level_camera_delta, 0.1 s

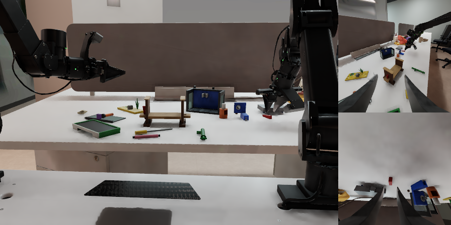R 348 227 1006, -14 90 42, -95 0 -31, 28. L -151 85 875, 86 12 50, 51 1 -86, 59. Camera 264, 0 23 97, 100 0 0

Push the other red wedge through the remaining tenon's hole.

R501503500500500500499 L500500500500500500501
